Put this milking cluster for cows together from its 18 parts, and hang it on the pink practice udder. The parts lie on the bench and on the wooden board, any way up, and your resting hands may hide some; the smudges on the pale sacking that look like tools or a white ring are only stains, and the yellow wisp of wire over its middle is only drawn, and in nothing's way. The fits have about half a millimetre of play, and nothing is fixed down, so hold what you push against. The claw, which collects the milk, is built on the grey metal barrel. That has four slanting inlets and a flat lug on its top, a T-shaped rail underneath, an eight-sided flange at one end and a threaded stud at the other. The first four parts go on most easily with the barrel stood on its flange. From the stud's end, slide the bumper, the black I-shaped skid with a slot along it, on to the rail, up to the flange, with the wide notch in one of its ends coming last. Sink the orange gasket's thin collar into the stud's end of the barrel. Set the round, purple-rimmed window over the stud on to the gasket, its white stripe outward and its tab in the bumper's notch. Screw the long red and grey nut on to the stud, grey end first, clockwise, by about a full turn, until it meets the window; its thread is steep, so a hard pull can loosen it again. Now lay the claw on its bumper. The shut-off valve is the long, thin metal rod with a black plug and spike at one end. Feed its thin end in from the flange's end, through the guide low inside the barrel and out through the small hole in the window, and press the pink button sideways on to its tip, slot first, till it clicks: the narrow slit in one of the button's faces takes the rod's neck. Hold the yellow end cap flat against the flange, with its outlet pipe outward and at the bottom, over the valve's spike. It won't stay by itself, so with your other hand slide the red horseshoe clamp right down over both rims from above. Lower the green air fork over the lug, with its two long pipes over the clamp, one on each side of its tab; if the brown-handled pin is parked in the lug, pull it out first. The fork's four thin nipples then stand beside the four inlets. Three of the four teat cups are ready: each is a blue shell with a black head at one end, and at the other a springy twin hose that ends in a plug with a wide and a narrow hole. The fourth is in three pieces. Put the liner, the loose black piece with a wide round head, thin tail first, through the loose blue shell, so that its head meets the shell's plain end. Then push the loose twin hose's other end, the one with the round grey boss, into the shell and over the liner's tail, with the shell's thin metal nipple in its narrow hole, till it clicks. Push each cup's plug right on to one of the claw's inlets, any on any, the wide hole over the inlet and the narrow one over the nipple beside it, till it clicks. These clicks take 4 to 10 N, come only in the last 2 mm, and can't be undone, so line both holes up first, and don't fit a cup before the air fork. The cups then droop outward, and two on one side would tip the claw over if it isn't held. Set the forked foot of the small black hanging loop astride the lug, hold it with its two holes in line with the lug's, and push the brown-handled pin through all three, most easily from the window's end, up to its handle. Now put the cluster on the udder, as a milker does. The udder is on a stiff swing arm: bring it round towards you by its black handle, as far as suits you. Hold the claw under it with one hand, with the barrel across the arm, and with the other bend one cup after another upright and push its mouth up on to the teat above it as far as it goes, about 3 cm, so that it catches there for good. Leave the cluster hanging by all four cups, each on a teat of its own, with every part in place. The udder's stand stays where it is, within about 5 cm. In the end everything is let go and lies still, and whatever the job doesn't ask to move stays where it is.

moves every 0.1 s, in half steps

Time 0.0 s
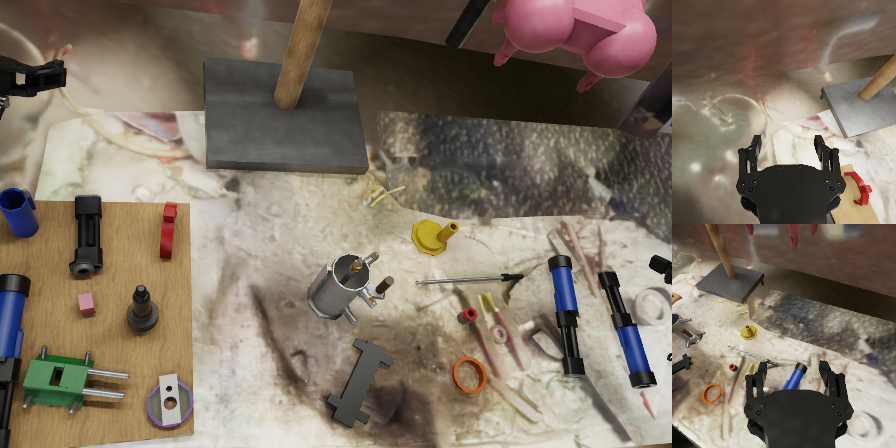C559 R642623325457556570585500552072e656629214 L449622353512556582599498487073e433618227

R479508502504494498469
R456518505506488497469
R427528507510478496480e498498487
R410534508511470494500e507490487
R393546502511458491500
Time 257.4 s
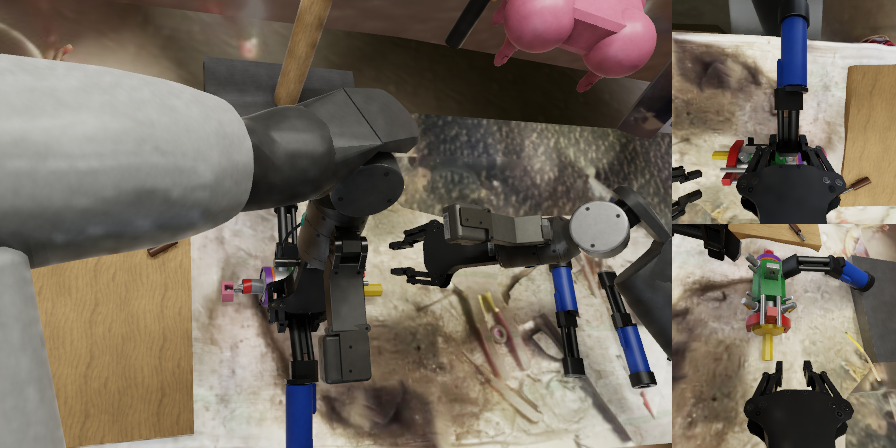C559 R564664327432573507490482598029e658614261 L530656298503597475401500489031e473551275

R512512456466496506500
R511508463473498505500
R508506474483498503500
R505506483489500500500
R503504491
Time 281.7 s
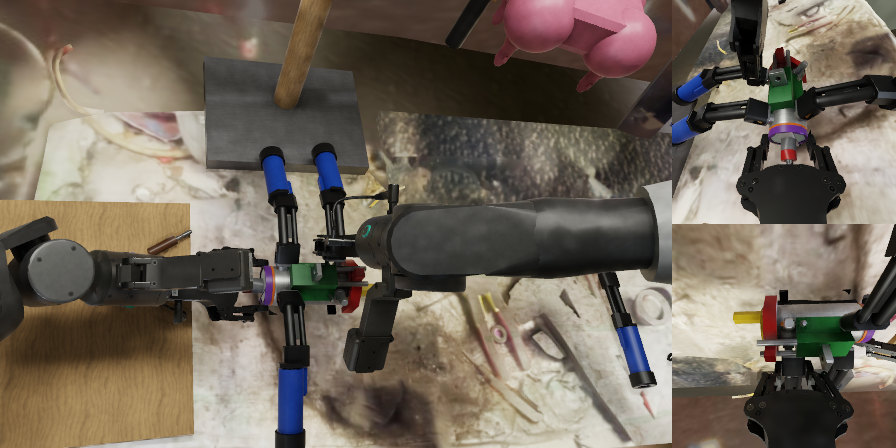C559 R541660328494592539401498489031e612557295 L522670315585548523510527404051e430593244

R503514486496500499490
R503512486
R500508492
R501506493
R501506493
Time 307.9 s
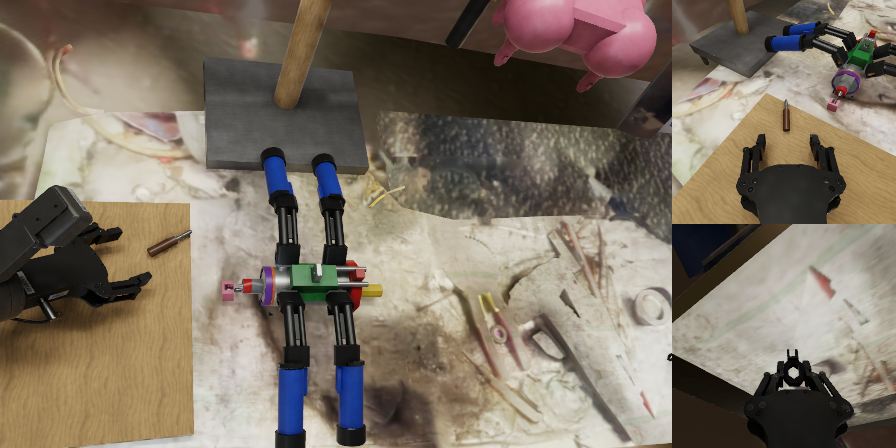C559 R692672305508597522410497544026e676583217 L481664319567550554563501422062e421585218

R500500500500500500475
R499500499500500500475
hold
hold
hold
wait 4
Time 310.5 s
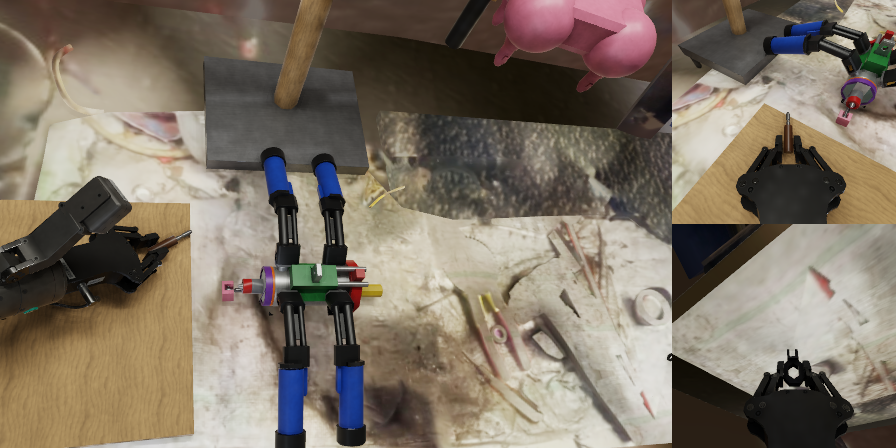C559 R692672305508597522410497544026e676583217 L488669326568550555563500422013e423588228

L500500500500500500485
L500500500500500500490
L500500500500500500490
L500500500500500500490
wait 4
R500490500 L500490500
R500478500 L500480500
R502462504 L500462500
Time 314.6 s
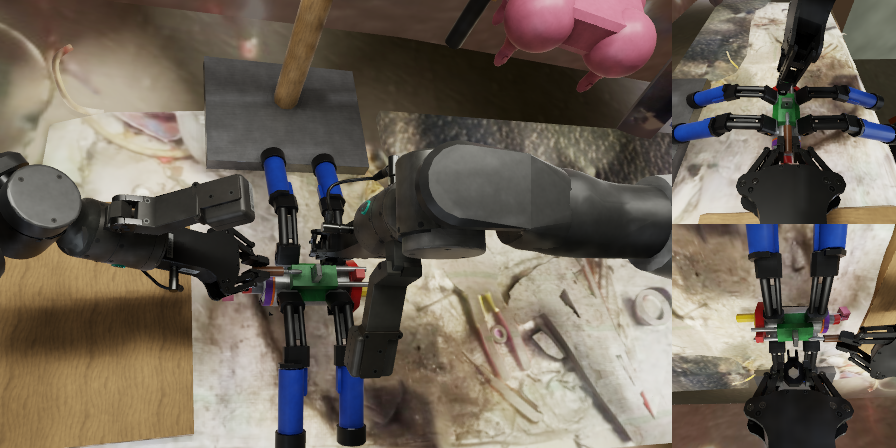C559 R536645319496597526400498491026e616569297 L521654314586550510511501401011e428589243

R484500488501498496490
R494498494e486474497
R496498499e491476497
R502498507
hold
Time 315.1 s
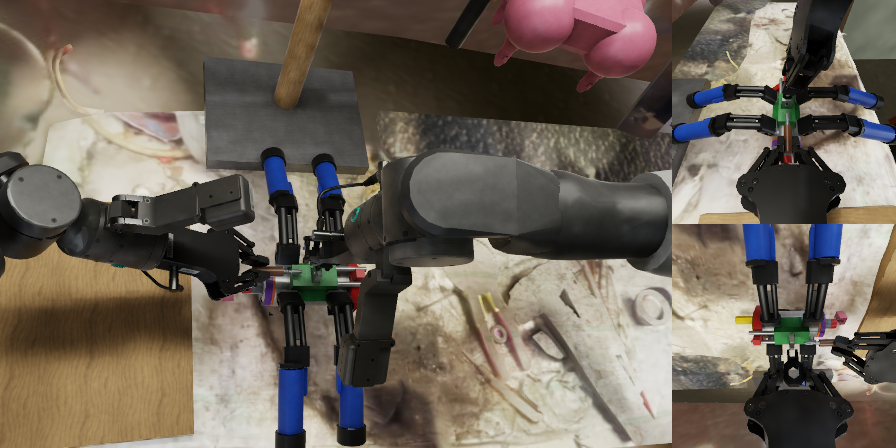C559 R534645317498597526401500490026e613565297 L521654314586550510511501401011e428589243

hold
R497498503
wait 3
R500502503503500500490
R501504501506500497490
R503508497e487466493
R501508499e486458492
R506504503
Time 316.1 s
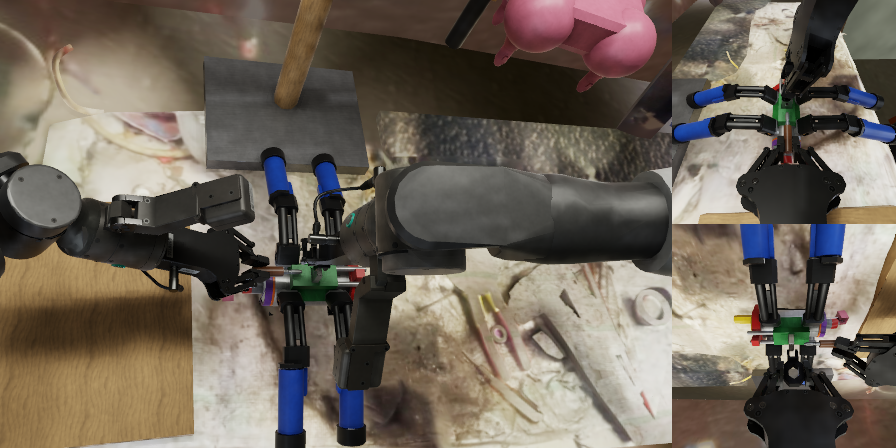C559 R534646318498596528401501490026e611560296 L521654314586550510511501401011e428589243

R503504500
Re491478495
Re493478493
R503500503
hold
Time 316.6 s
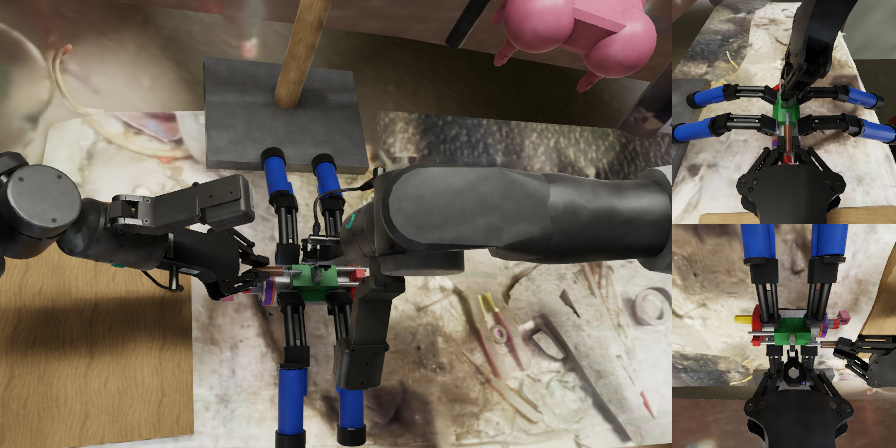C559 R534646318499596529401502490026e610557295 L521654314586550510511501401011e428589243

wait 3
R501504499
R501504499e487470490
R501504499e483460486
R503498503
R503502500
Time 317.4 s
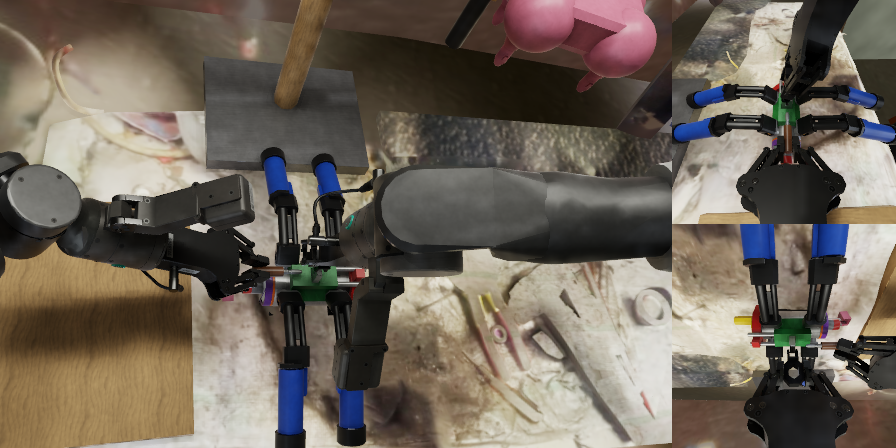C559 R534647318499596529401502490026e607552294 L521654314586550510511501401011e428589243

hold
R500502500e487476490
R500502500e486472489
R503500503
R501502501
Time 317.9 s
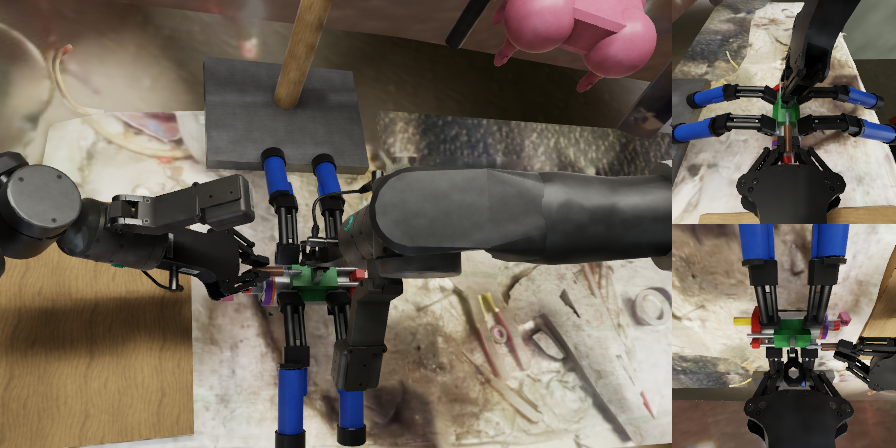C559 R534647318499596529401501490026e606549292 L521654314586550510511501401011e428589243

R501504499
R501506499
R500506500e493490496
R501506499e491488495
hold
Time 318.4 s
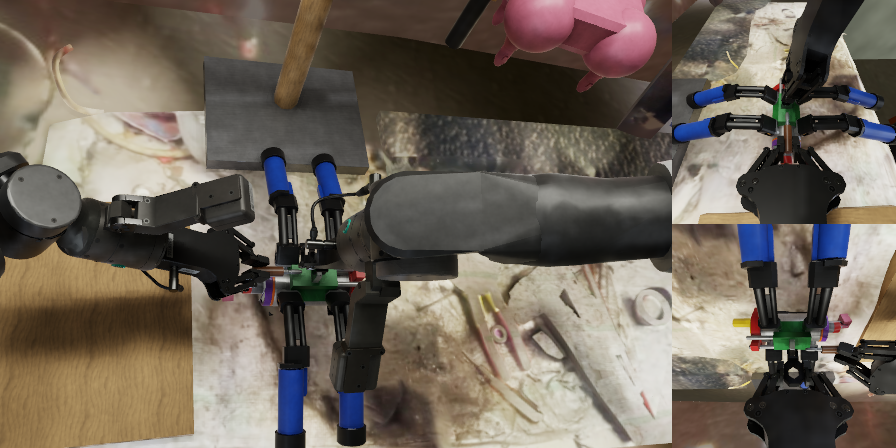C559 R534649318499596528401502490026e604548292 L521654314586550510511501401011e428589243

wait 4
R500504500
R501508499
R500512500
R500514500
R501510501
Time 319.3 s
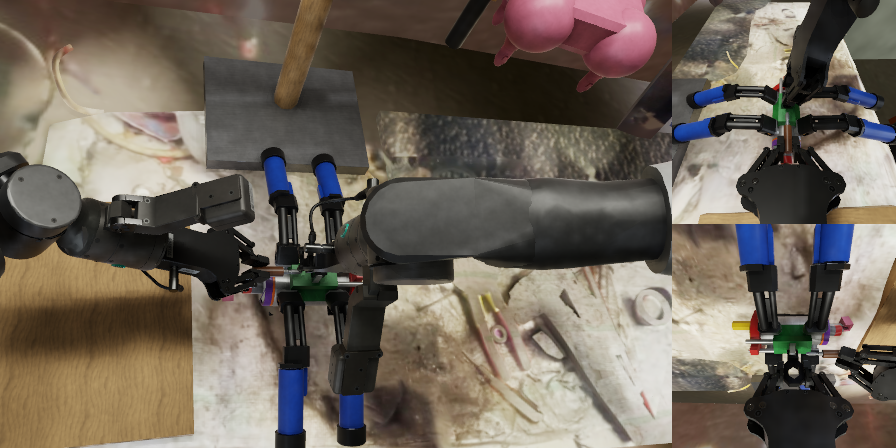C559 R534651317499596528401502490026e604548292 L521654314586550510511501401011e428589243

R501504501
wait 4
R500502503
R499504504
R500502503
hold
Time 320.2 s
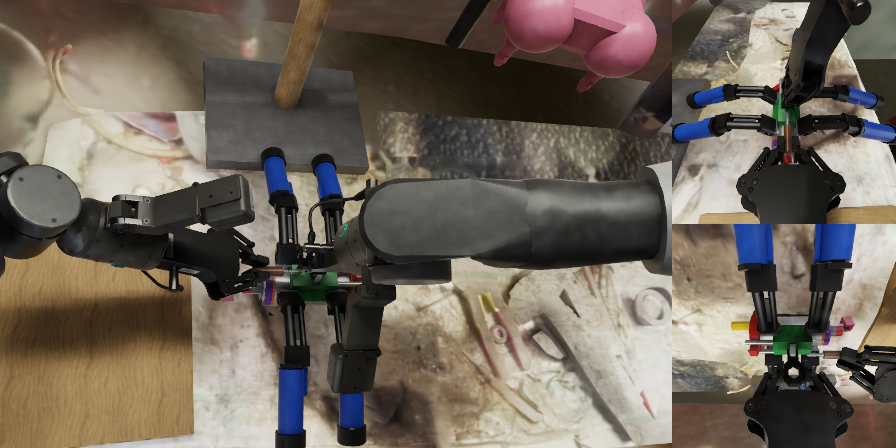C559 R534651318499596528401502490026e604549292 L521654314586550510511501401011e428589243

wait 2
L504500501
L506502503500500497490
L511500503
L513500501
L510498501
L508498500
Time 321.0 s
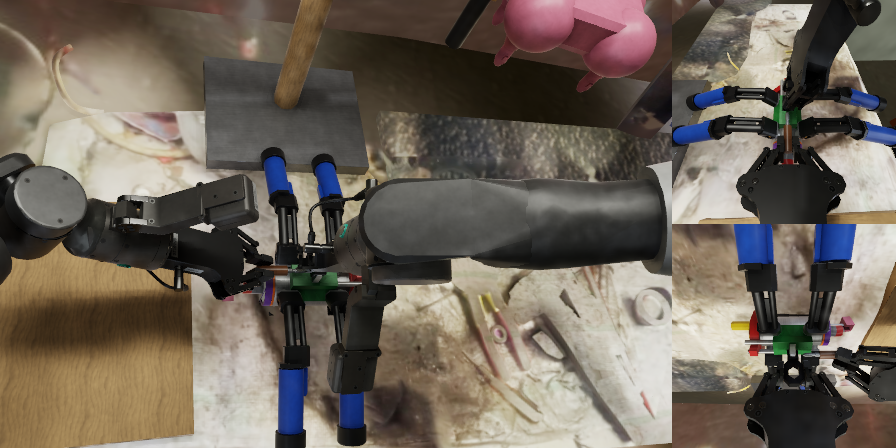C559 R534651318499596528401502490026e604549292 L522654315587549510511501401011e429589244

L506498500
L504498498
L504498498
L504498498
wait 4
L504500501
L507500501
L508500500
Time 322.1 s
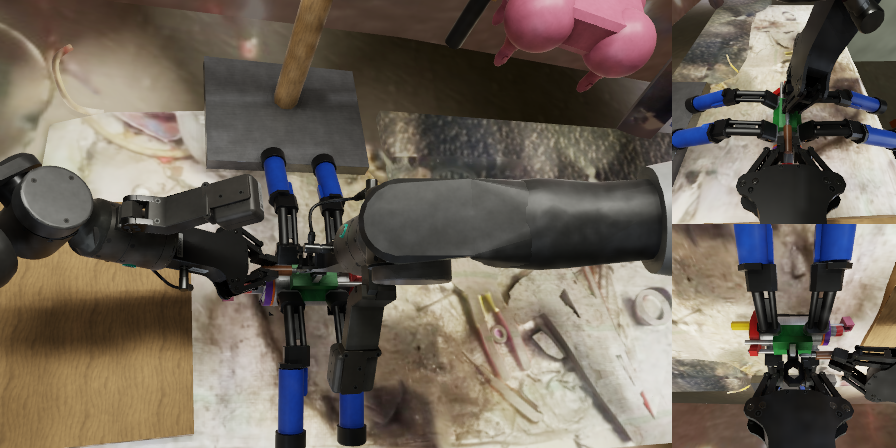C559 R534651318499596528401502490026e604549292 L523654315587549510511501401011e429589245

L508500500
L510500501
L510500501
L508498500
L508498500
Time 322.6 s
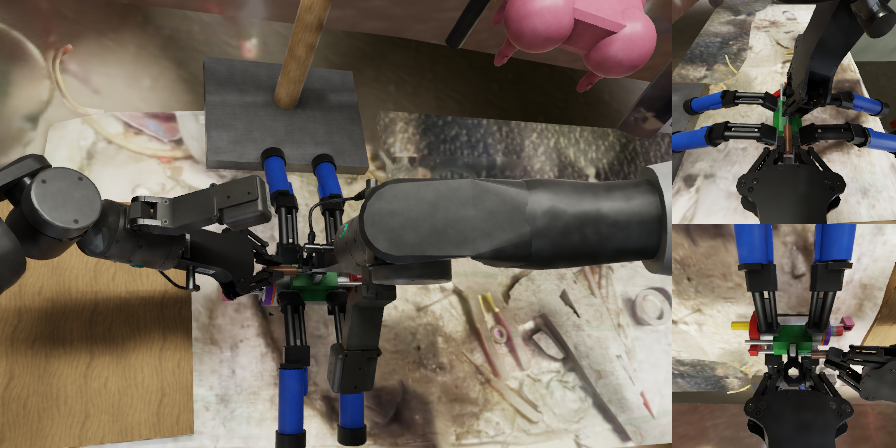C559 R534651318499596528401502490026e604549292 L525654315586549510511501401011e429589246

L507498498
L506498500
L504498498
L504498498
L504498498
L504498498
L504498498
L504498498
L504498498
L504498498
L504498498
L504498498
L504498498
L504498498
L504498498
L507498498
L511498500
L518498501
L523498502
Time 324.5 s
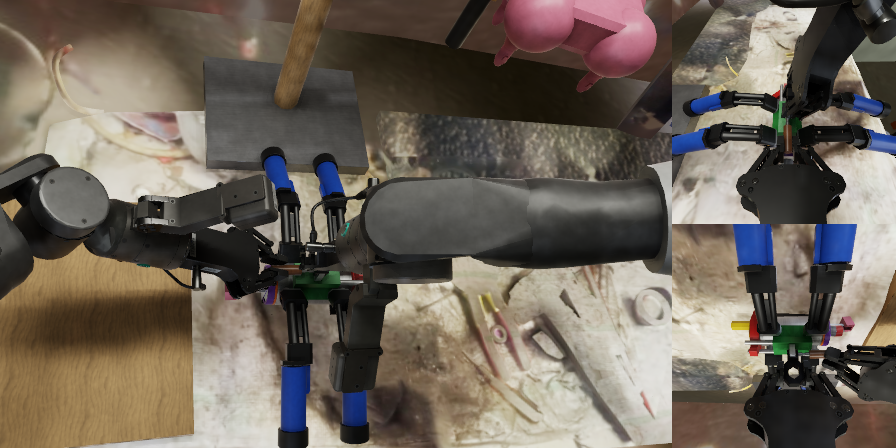C559 R535651318500596529401503490026e604549292 L527654316586549510511501401011e430590247

R496502499 L521498501
R494502497 L520496500
R493502496 L517496497
R493502496 L513496498
R494502497 L510496498
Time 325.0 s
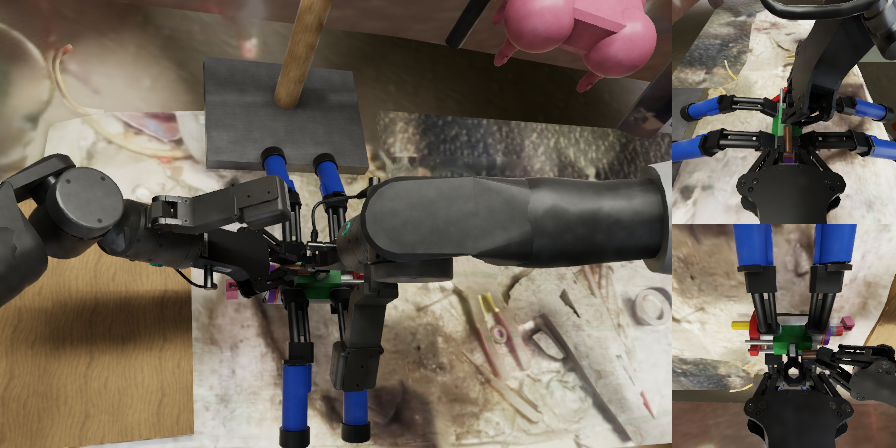C559 R535651318500596529401503490026e604549292 L530654316586549510511501401011e431590248

R494502497 L510496498
R494502497 L507496498
R494502497 L506496497
R493502496 L506496497
R494502497 L506496497
R494502497 L506496497
R494502497 L506496497
R494502497 L506496497
R494502497 L506496497
R493502496 L506496497
R494502497 L506496497
R494502497 L506496497
R494502497 L506496497
R494502497 L506496497
R494502497 L508496500500502497490
R494502497 L510496501
R493502496 L511494503500504497490
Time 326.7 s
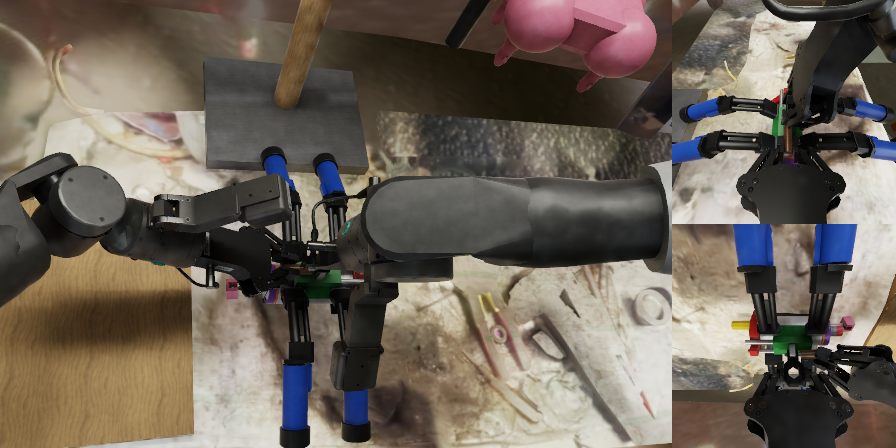C559 R535651319500596529401503490026e604549292 L530654316587549510511500401011e431590248

R493502496 L513494501
R494502497 L507494501
R494502497 L507494501501504499490
R494502497 L507494501
R494502497 L507494501
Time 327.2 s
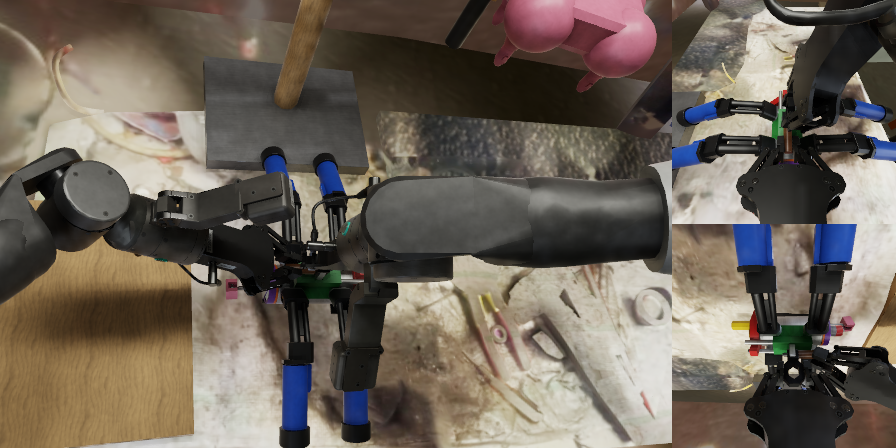C559 R535651319500596529401503490026e604549292 L531654316587549508509500400011e432590250

R493502496 L507494501
R493502496 L507494501
R493502496 L507494501
R493502496 L506494500
R493502496 L506494500
R493502496 L507494501
R493502496 L507494501
R493502496 L506494500
R493502496 L506494500
R493502496 L506494500
R493502496 L506494500
R493502496 L504496501501500499514
R493502496 L501498501500500500512
R494502494 L500498500500500500509
L493504502
